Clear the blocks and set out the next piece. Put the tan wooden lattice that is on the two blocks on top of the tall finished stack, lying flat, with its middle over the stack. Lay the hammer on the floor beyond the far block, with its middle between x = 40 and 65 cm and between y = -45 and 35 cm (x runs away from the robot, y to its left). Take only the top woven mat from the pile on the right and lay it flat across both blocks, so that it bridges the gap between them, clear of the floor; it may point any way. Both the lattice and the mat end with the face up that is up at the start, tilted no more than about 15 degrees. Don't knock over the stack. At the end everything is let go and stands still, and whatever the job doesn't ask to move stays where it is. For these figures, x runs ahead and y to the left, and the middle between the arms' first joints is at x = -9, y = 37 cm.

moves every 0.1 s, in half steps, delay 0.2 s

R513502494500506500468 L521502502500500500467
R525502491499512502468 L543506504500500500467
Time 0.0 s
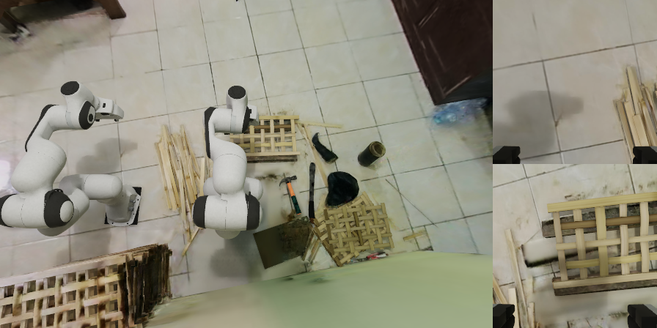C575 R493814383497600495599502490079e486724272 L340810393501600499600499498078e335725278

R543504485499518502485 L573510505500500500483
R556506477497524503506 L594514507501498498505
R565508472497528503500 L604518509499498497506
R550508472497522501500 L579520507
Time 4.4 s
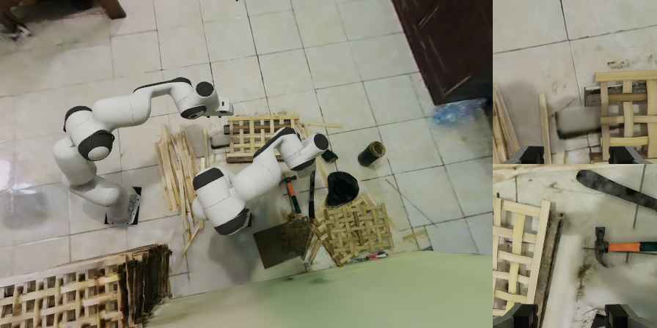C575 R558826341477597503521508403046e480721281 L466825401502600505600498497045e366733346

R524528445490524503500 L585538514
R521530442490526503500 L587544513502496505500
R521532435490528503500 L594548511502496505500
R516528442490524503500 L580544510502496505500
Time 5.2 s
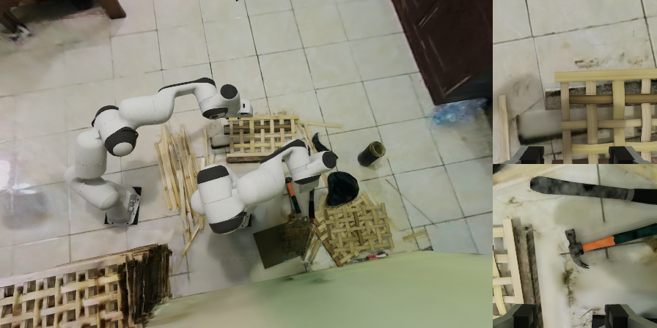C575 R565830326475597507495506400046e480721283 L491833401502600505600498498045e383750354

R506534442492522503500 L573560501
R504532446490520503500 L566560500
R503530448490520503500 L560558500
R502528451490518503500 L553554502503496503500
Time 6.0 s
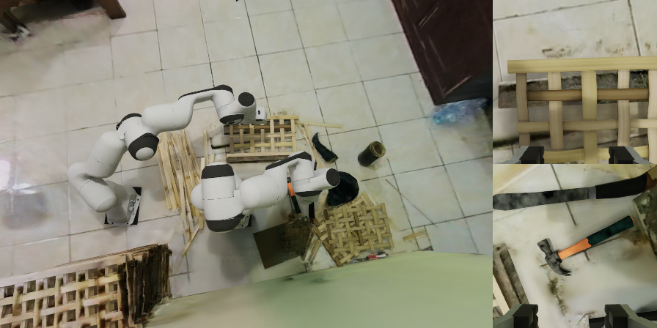C575 R567834314474596510476504403046e481721284 L507845398502600504600498498045e396767354

R500520474493508502500 L520526504504498506500
R498520473493508502500 L518528503504498506500
R500520474493508502500 L520530504505498504500
R500520474492508503500 L520530504505498504500
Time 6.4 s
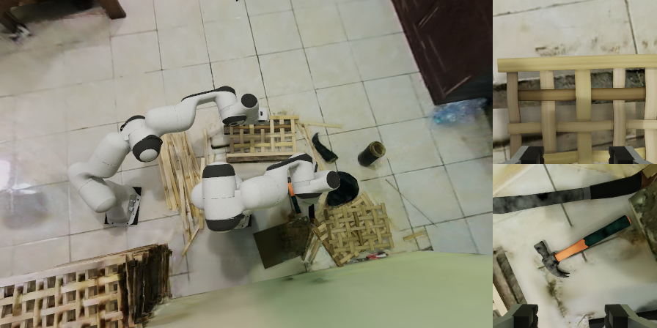C575 R567835312475596511474504404046e482721284 L509847398501600504600499498045e398771354

R499520476492506503500 L518530503503498503500
R498520478492506503500 L514524503503496503500
R499518480493504502500 L509520506505498504500
R500516483493504502500 L506516507505498504500
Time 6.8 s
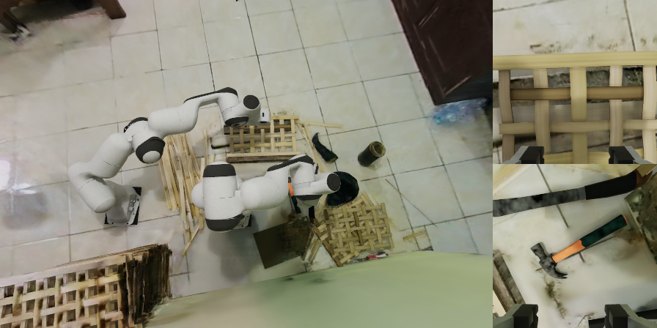C575 R567835311474596511472503404046e482720284 L511848397502600504600498498045e400773353

R500514485493502502500 L504514506505498504500
R498514484493502502500 L502514505505498504500
R498514484493502502500 L502514505504498506500
R499514487493502502500 L503514503
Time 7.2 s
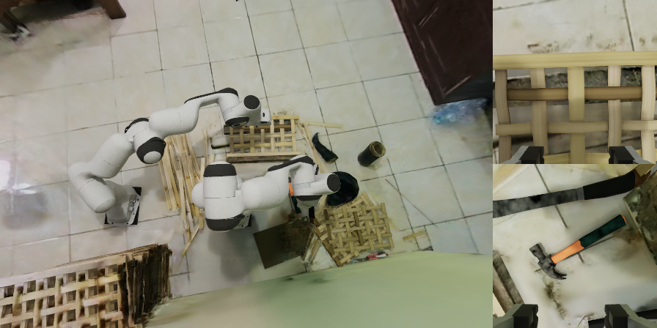C575 R567836310474596511471503404046e482720285 L512849397502600504600499498045e401775353

R498510493 L506510502
R499506497 L506506502
hold
hold
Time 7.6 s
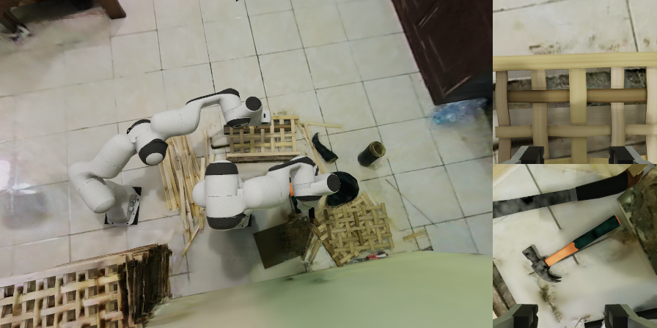C575 R567837308473596508470500405046e483720286 L512851398499600505600501499045e402777352

L497496501
L496496499
L496498499
L496498499
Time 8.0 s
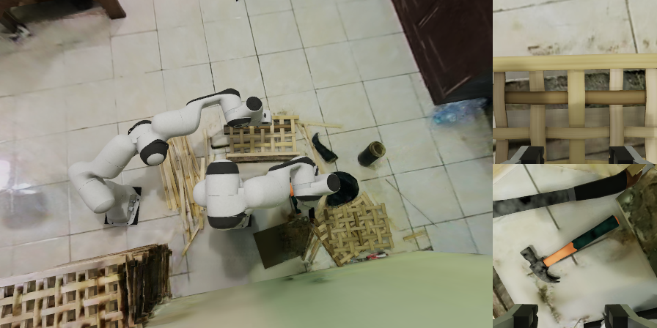C575 R567838308473596507470499405046e484720286 L513851398499600506600501499045e402778352

L496498499
L496498499
L496498499
L496498499
L496498499
L496498499
L496498499
L496498499
L496498499
L496498499
R497506501503506499500 L496504499
R497514503503512499500 L496508499
R495530507502526501500 L498518499
R492544510504536501500 L499524502
R491558512506544502500 L503534503501498498500
R491568512505550504500 L506542507
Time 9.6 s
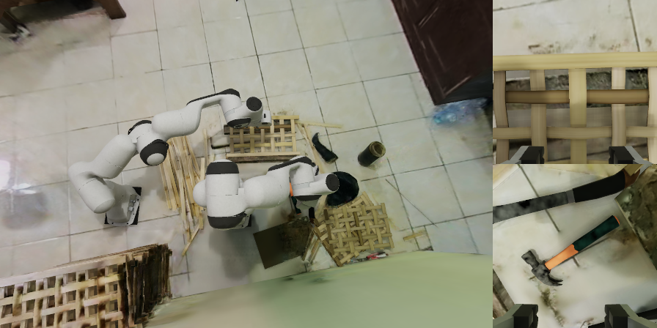C575 R567839309476597509462499408046e484720286 L512852398498600505600502499045e402778352

R494574509504552506500 L510550508
R497578507503552508500 L514556508500496496500
R500580506502552507500 L514556508500498494500
R500580506499552508500 L517554507500498494500
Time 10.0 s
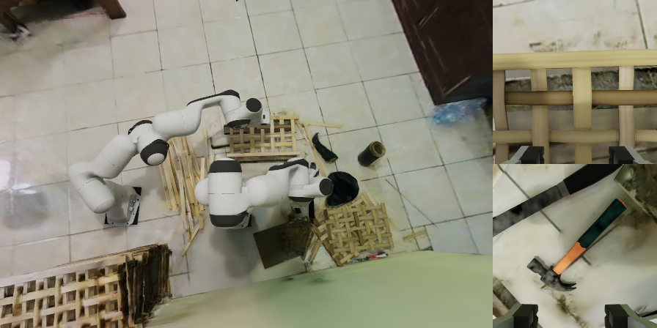C575 R566847312480596518440503420046e488719288 L511856398497600505600503499045e403779353

R499580508499552508500 L519550507500498494500
R499580508497552507500 L517548507502498494500
R500578504497550507500 L519546507502498494500
R502574501495546507500 L520544510502498494500
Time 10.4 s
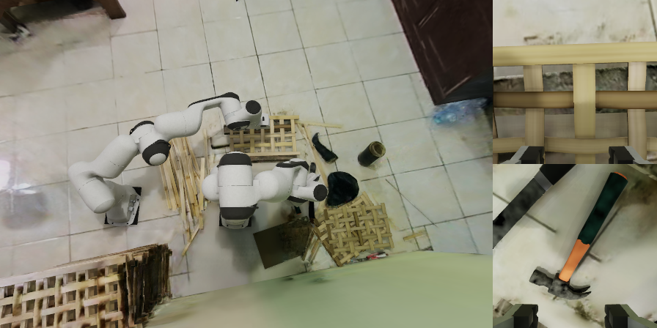C575 R565856315484595526421504439046e496719294 L510863398498600504600503499045e403782353

R502562494494534504500 L520536508502498494500
R504554489492526503500 L522532509502498494500
R507546488495522502500 L522528509502498494500
R510540491496518500500 L524526510502498494500
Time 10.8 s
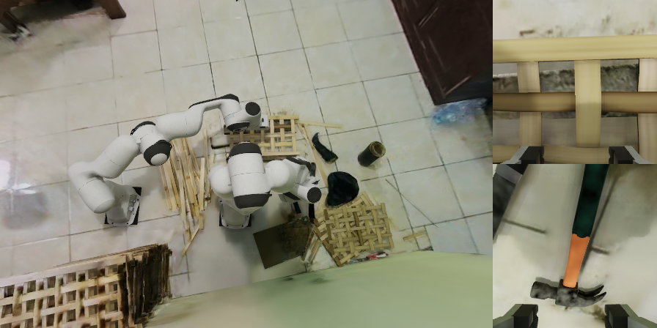C575 R564864317488595530409501459046e505720302 L510867398497600504600503499045e403784353

R514536493496516500500 L524526510503498493500
R515534495494512500500 L525524508503498493500
R515534495494510500500 L523526507505498493500
R515536495494510500500 L523526507504498495500
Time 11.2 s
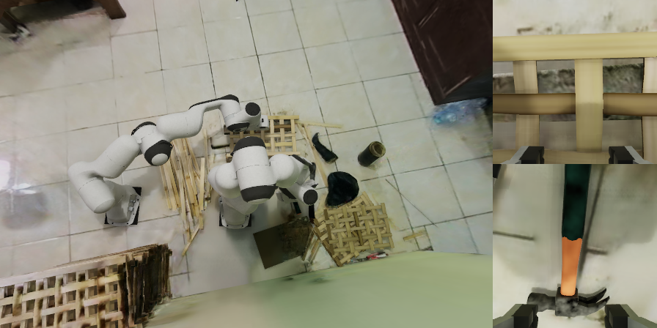C575 R563867317491594532405501469046e509721307 L510868399498600504600502500045e403785353

R513534494494510500500 L523524507504498495500
R514530493493506502500 L523522507502498494500
R514524493494502500500 L523518507502498494500
R514520493 L522516509502498494500
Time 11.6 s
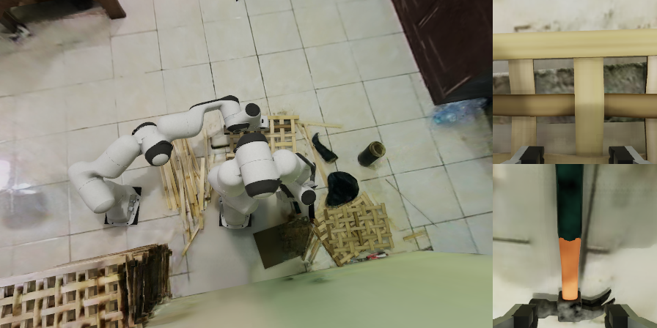C575 R563869317492594532403500475046e511722310 L510870398497600504600503500045e404786353

R513518494 L522514509502498494500
R513516494 L521514506502500494500
R511516494 L520512508502500494500
R507514494 L520502510504498495500
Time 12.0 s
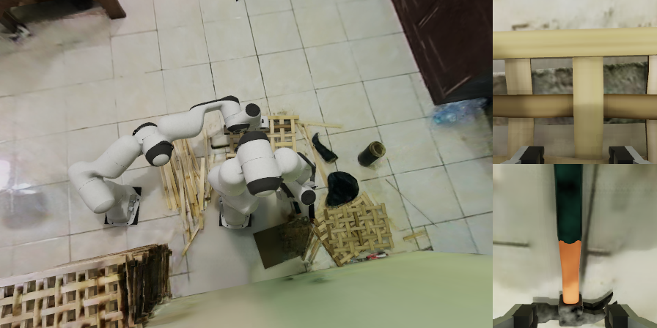C575 R564870317493595532403501475046e513722312 L511872398497600504600503500045e404788353

R502512494 L516490515504498495500
R500506496 L511482515502498494500
L506480513
R499496502 L500486506
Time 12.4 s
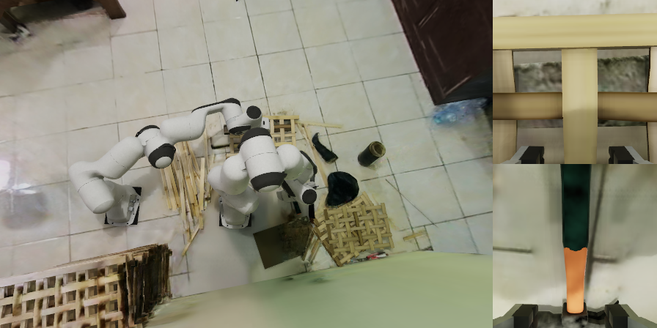C575 R565872316492595529403500474046e515723315 L513874399499600505600501500045e405792352

R499494502 L497494501
R499494504 L494500498
R499494504 L494500498
R499494504 L494500498
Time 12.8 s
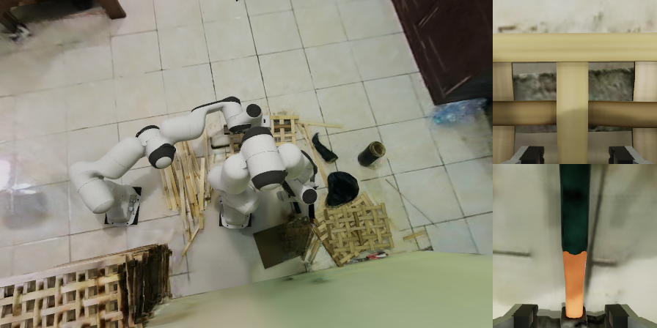C575 R565872316492595529403500474046e516724316 L514872400500600506600500501045e405792352

R499494504 L494500498
R499494504 L495500496
R499494504 L495500496
R499494504 L495500496
R499494502 L495500496
R497496501 L497498497
R496498500 L497496497
R494500498 L500494496
R493500497 L500494496
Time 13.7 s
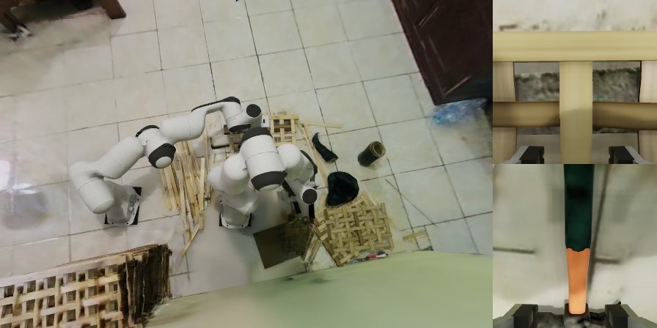C575 R565872316493595530403501474046e515724315 L513873400500600505600500501045e405792352

R495500496 L501494498
R497500497 L501496498
hold
hold
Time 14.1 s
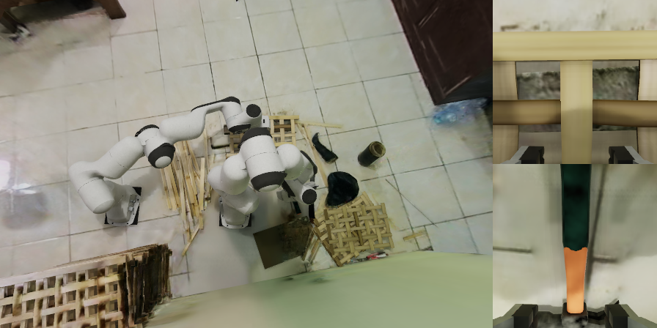C575 R565872316492595530403500475046e515723315 L513872400500600505600500501045e405791352

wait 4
R499506502 L502504501
R497512501 L502506501
R497514503 L502508501
R497520503 L501510503
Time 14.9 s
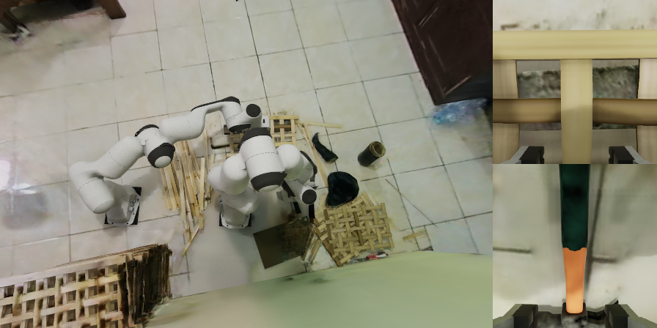C575 R565872316493595530403501475046e515723315 L513872399500600505600500501045e405791353

R497524503 L501514503
R497526503 L501514503
R497532501494496504500 L501516503
R498536499494496504500 L503518503
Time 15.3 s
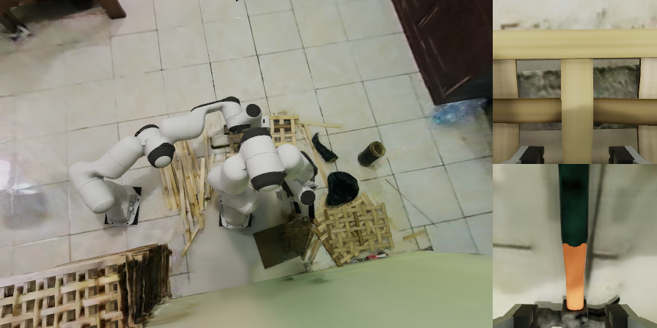C575 R564872318494594533403503476046e515723315 L513872399500600505600500500045e405791353

R499538497494498504500 L503518503
R501540498492498503500 L503518503
R505540498492498503500 L505520504
R507538498492498503500 L505520504
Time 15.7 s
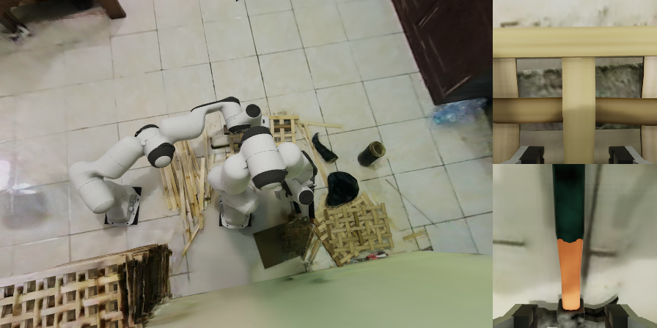C575 R563873318494594533403502476046e516724317 L512873399500600505600500500045e405791353

R511540500492498503500 L504522506
R511542500494498504500 L504524506
R511540500494498504500 L506524507
R509542499494498504500 L506524507
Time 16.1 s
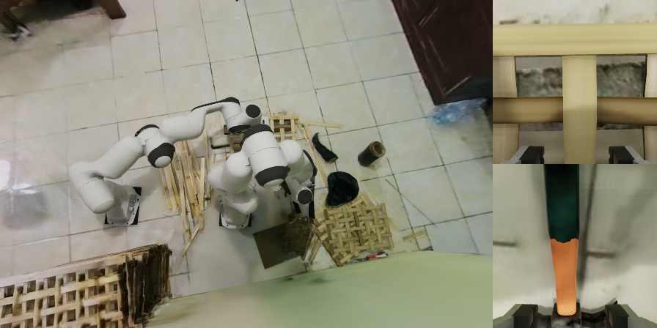C575 R562876319494594532403502476046e518725320 L512874399500600504600500500045e405791353

R509542499494498504500 L506524507
R509540499495496502500 L508520507
R509542499493496502500 L508520507
R508542501493498502500 L507522509
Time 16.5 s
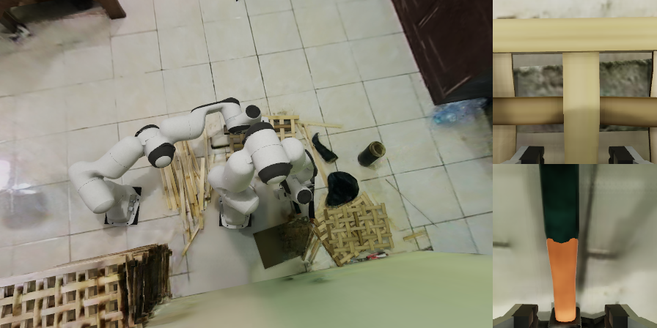C575 R562878319494594532403502476046e520727322 L512875399499600504600501500045e405791353

R508542501494498504500 L507522509
R509538499494498504500 L507520509
R510534497494498504500 L509518510
R510530497495498502500 L509514510
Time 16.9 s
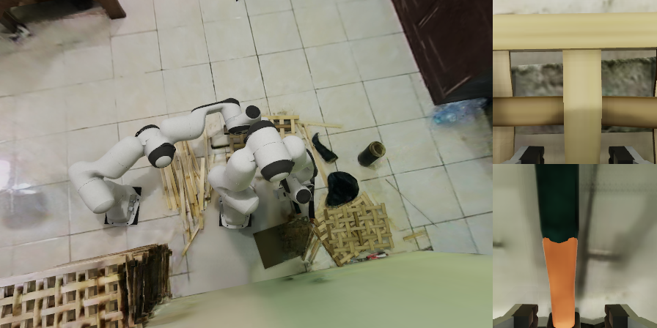C575 R561880320493594532403502475046e522728324 L512876399499600504600501500045e405792353

R510528497495498502500 L509514510
R510526497 L509512510
R510526497 L509510510
R506524496495498502500 L511504511
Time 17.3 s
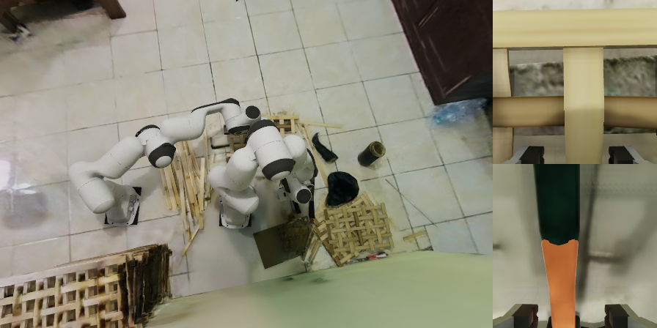C575 R562880320494595532403502475046e523729326 L511877398499600503600501500045e405793353

R502522494494498504500 L513494510
R497518492 L512488507
R496510494 L509486506
R497502497 L503490503
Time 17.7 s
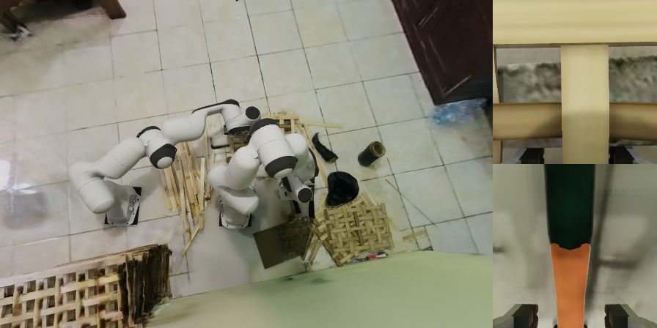C575 R563883320492595530403500474046e526731328 L512879399500600504600500500045e405795352

R500496500 L499494502
R501492503 L495500502
R501492503 L493502502
R499492502 L494502500
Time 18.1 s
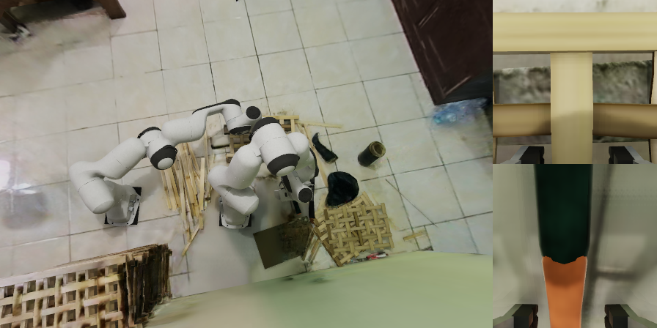C575 R563885319491595529404499474046e527733329 L514878400501600505600499500045e406796352

R499492502 L496502500
R499492502 L496500500
R499492502
R499492502
R499492502
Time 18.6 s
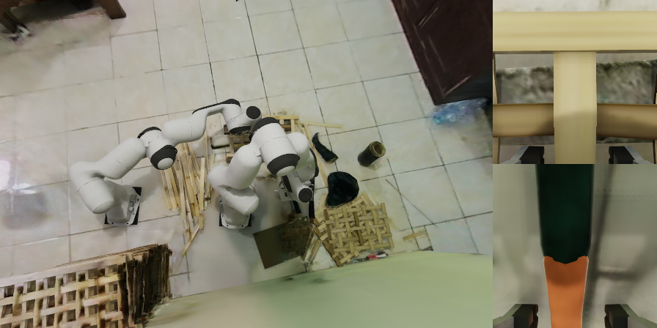C575 R563884319491595529404499474046e527732329 L513878400500600505600500501045e406796352

R497494501
R496494500
R494496498
R493498497
R495500496
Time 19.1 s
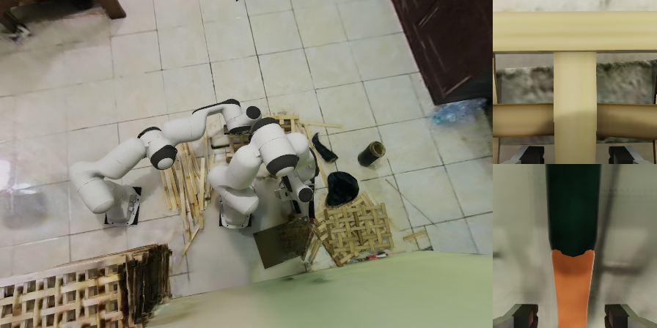C575 R563884320492595530403500474046e526732329 L513878400500600505600500501045e406796352

R497500497
hold
hold
hold
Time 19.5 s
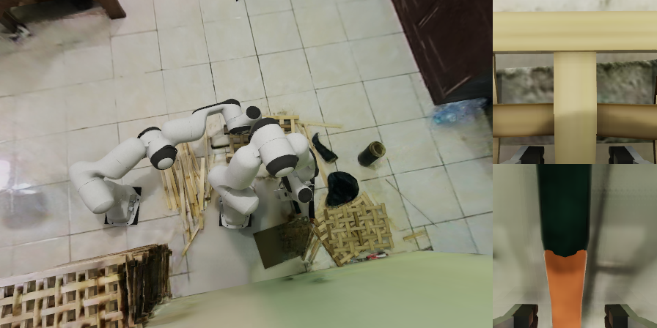C575 R562884320492595530403500475046e526732328 L513878400500600505600500501045e406796352

R500500500500500500460 L497500501500500500460
R500500500500500500460 L497500501500500500460
R500500500500500500470 L500500500500502500472
R500500500500500500480 L501500498500502500480
R500500500500500500480 L501500498500502500480
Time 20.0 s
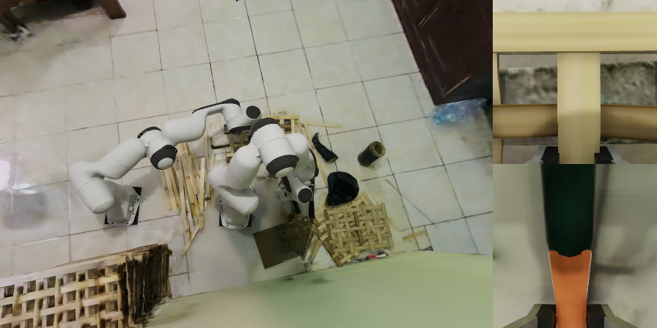C575 R562884320492595530403500475020e526732328 L513878400500600505600500501021e406796352

R500500500500500500480 L501498498500502500480
hold
hold
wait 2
L500478500
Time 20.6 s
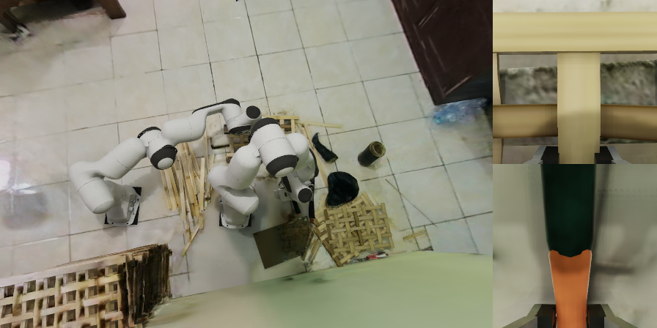C575 R562884320492595530403500475020e526732328 L513878400500600505600500500021e406796352

L499458502
L497428503
L493402506
L488386504
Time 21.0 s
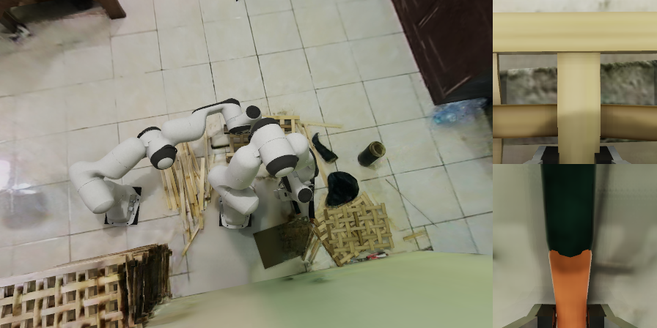C575 R562884320492595530403500475020e526732328 L513876401500600505600500499021e405794352

L474386500
L461392495
L450400491
L453426488
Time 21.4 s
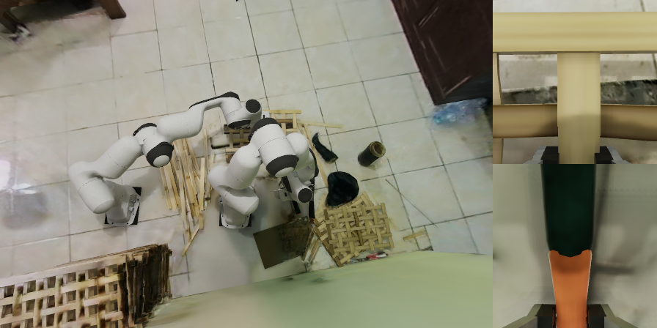C575 R562884320492595530403500475020e526732328 L512860403501600507600499499021e403784353

L443432486
L435438485
L426434486
L437444486
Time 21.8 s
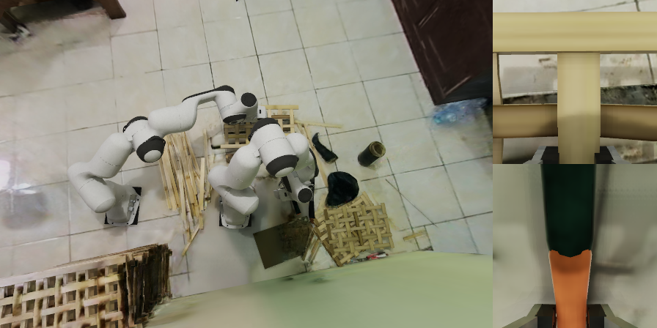C575 R562884320492595530403500475020e526732328 L505850404499600506600501499021e398771355

L432440486
L429438485
L424432485
L437442486
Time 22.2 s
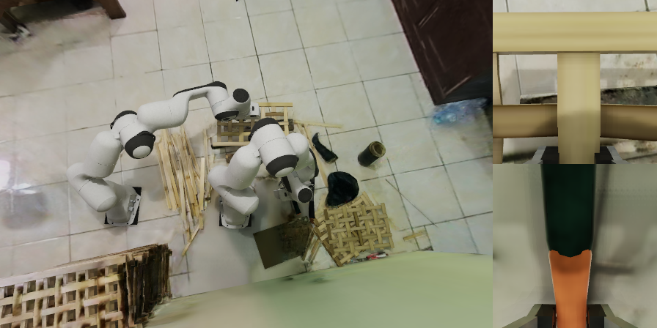C575 R562884320492595530403500475020e526732328 L497844405498600506600502499021e391760355

L434440487500498494490
L432438486500498494490
L426434486500498494490
L437442486
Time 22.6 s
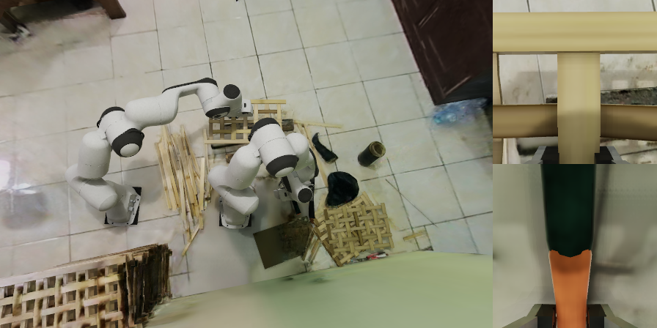C575 R562884320492595530403500475020e526732328 L486835405499600505600501500021e383749353

L434438487
L434436487
L430432487
L442442488
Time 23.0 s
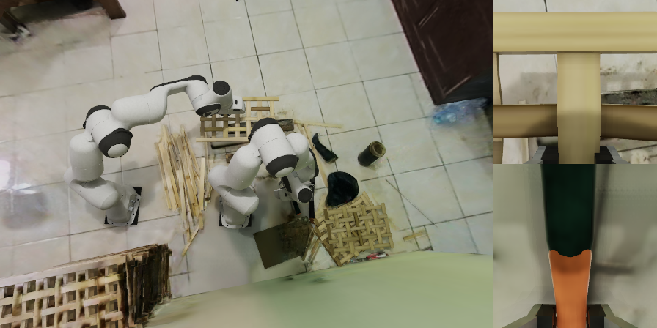C575 R562884320492595530403500475020e526732328 L477829406499600505600501500021e376741350

L441440487
L436438488
L430434487
L442442488
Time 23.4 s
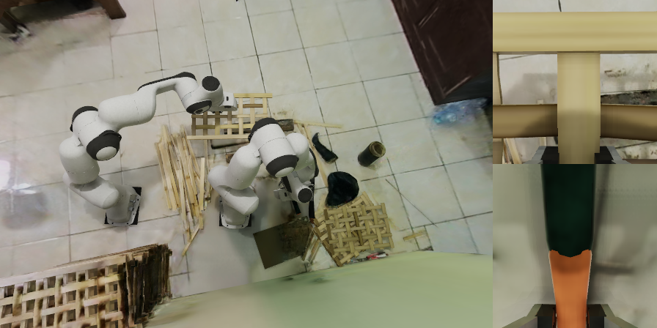C575 R562884320492595530403500475020e526732328 L467820406499600505600501500021e368733345

L438440488
L436436488
L430432487500498496490
L441442487
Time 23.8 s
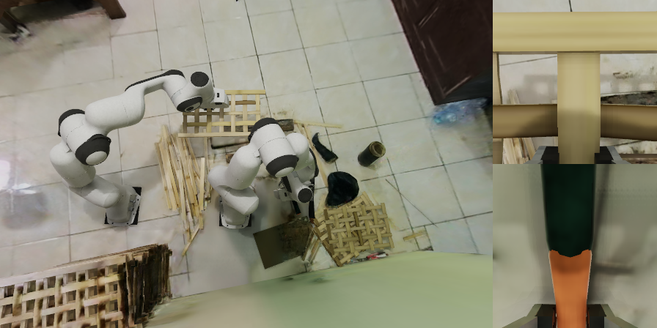C575 R562884320492595530403500475020e526732328 L458813407500600505600500500021e362728339

L436438488
L434436487
L427432488
L440442489
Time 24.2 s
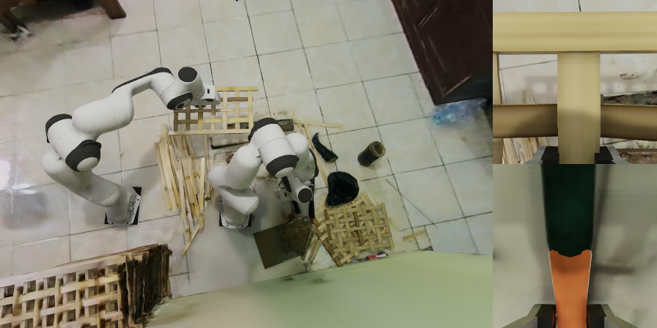C575 R562884320492595530403500475020e526732328 L448805407501600505600499500021e356724332

L437438490
L435436489
L428432491
L441442492
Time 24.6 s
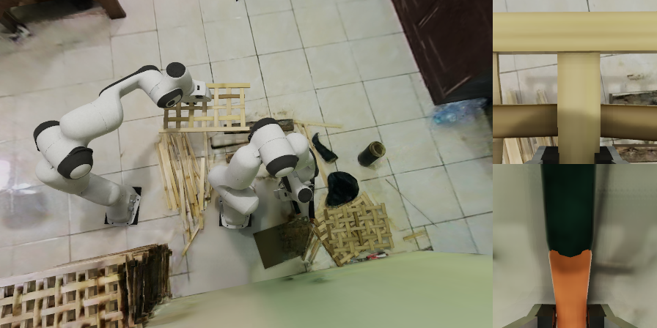C575 R562884320492595530403500475020e526732328 L439798407501600505600499500021e351721325

L440438489
L437434486500498496490
L431428484
L443438486
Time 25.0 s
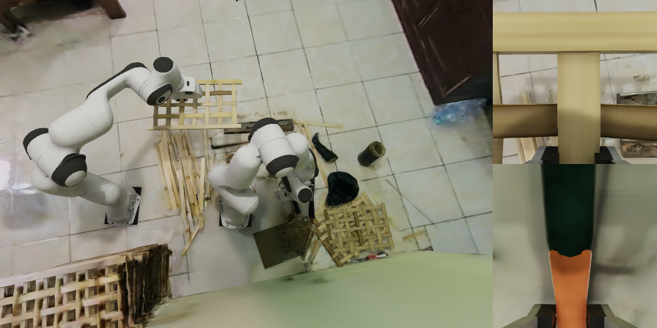C575 R562884320492595530403500475020e526732328 L430790407501600505600499500021e347719318

L443434482
L445432476
L440426472
L452438475
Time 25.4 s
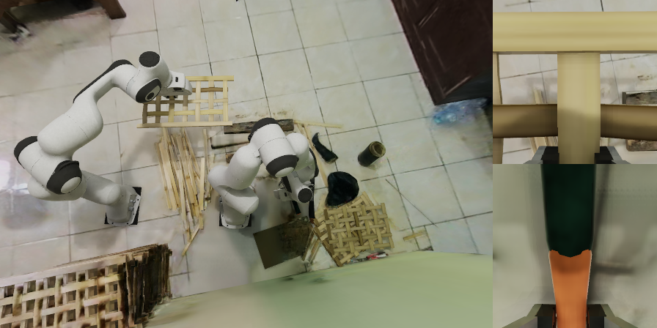C575 R562884320492595530403500475020e526732328 L421782406501600504600499500021e344718312

L452432468
L455430463
L450422459500500494490
L460434465502500494490
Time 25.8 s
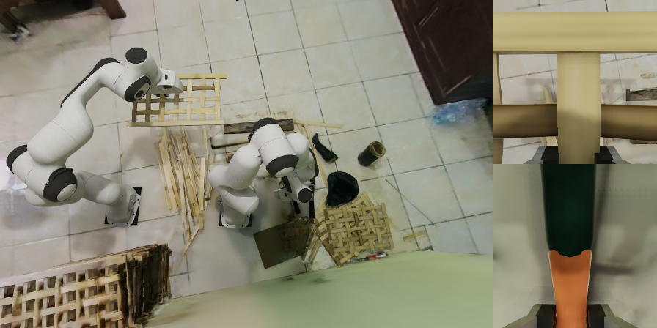C575 R562884320492595530403500475020e526732328 L414774404501600504600499500021e341718306

L462430459502508494490
L466428454502518494490
L470428451500524494490
L473422444500528494490
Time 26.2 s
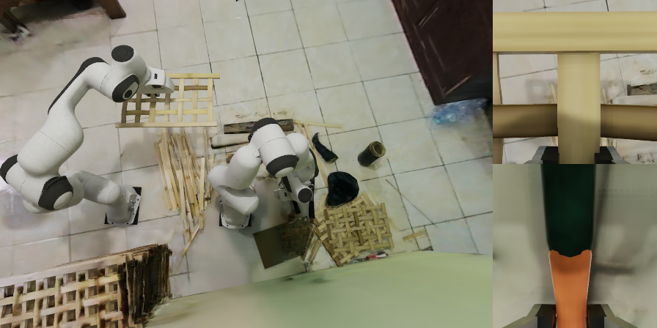C575 R562884320492595530403500475020e526732328 L407764398502600504600498495021e337719298

L477416437500532494490
L484418438500532494490
L492416434500534494490
L497416430500534494490
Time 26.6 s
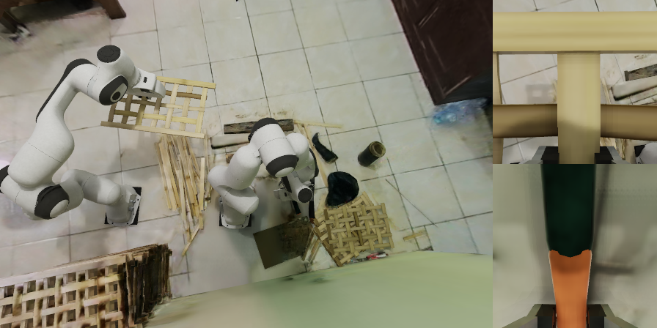C575 R562884320492595530403500475020e526732328 L402755390503600504598498479021e333720291

L499418431500534494490
L505418427500534494490
L506420425498534495490
L509420422498534495490
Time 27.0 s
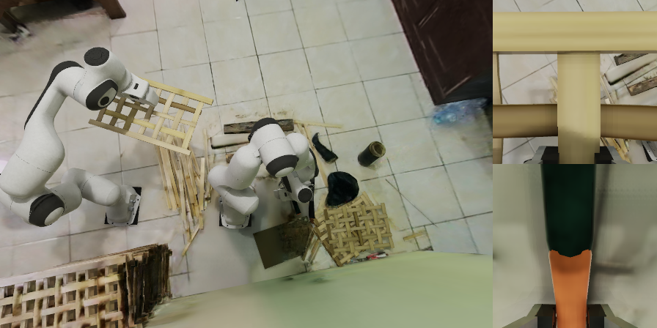C575 R562884320492595530403500475020e526732328 L401745380505600503592497461021e330722287

L508436443500524496490
L510436442500524494490
L510436437498526493490
L512432425498530495490
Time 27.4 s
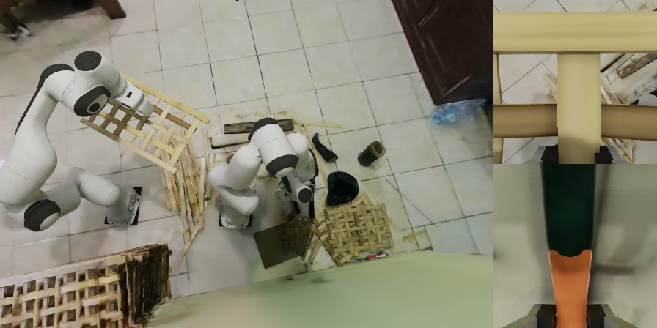C575 R562884320492595530403500475020e526732328 L402737370505600502585497447021e327723284

L509440439500522496490
R502486501 L509438435500524496490
R501474503 L509440428500526496490
R502462505 L511436418500530496490
